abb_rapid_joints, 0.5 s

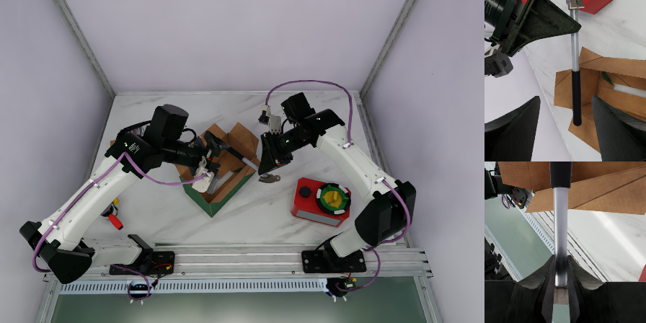R joints 26 86 83 -63 -40 7, 220 -72 241, -1 71 -70, 47 -62 -63, 14. L joints -39 70 79 -52 37 90, 215 41 321, 9 -84 -54, -53 42 -74, 59. Camera -184 -6 960, 51 -1 -86, -1 -100 0
T_ROB_R: MoveAbsJ [26.0,86.3,83.5,-63.1,-39.7,6.8], vmax, fine, tool0;
T_ROB_R: g_MoveTo 13.9;
T_ROB_L: MoveAbsJ [-38.7,70.1,79.5,-51.9,36.8,90.1], vmax, fine, tool0;
T_ROB_L: g_MoveTo 59.4;

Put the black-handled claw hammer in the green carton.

T_ROB_R: MoveAbsJ [26.5,82.9,83.0,-57.5,-47.1,5.8], vmax, fine, tool0;
T_ROB_R: g_MoveTo 0.0;
T_ROB_L: MoveAbsJ [-38.8,70.2,79.7,-52.0,36.6,89.7], vmax, fine, tool0;
T_ROB_L: g_MoveTo 60.5;
